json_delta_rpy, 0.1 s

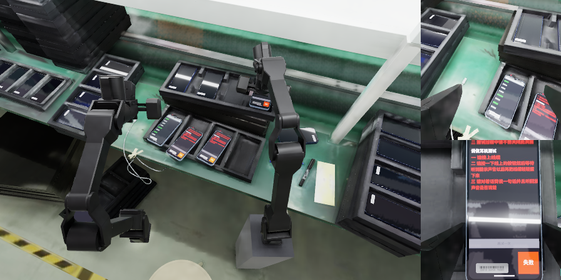R 474 -213 193, 40 -13 -91, -31 -95 0, 73. L 356 226 277, 77 -1 -64, -1 -100 -1, 86. Camera -149 -35 866, 53 2 -85, 1 -100 -2

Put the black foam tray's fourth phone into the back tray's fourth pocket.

{"right": {"position": {"x": 0.6, "y": -0.3, "z": -4.5}, "rotation": {"roll": 0.0, "pitch": 0.2, "yaw": 0.0}, "grip": 0.68}}
